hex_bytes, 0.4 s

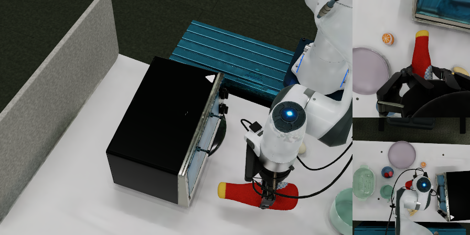R 244 1174 545, 0 100 3, 13 -3 99, 63. Camera 1271, 0 82 57, 100 0 0

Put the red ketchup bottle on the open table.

8018049C07F78147FDB90
